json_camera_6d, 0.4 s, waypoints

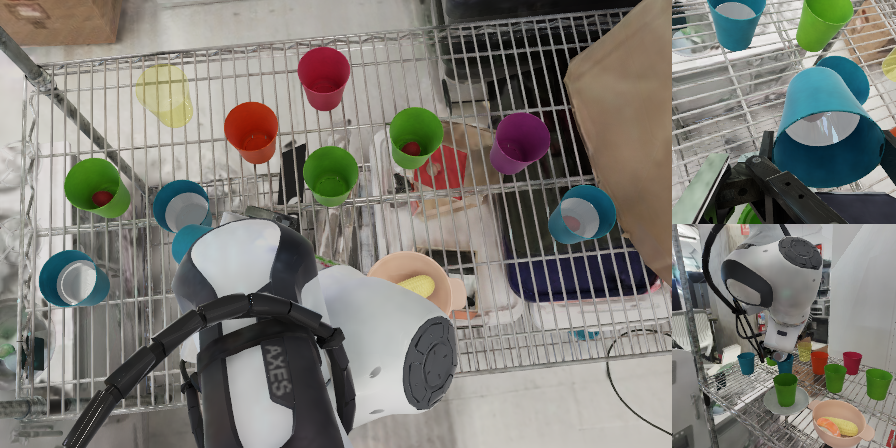R -128 42 715, -58 -17 80, 28 -96 0, 75. Camera 855, 0 -26 -97
{"arm": {"position": [-0.128, 0.042, 0.715], "rotation": [-0.763, -0.226, -0.605, 0.284, -0.959, 0.000], "gripper": 0.075}}

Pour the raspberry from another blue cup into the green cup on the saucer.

{"arm": {"position": [-0.118, 0.058, 0.723], "rotation": [-0.658, -0.240, -0.714, 0.340, -0.940, 0.003], "gripper": 0.035}}
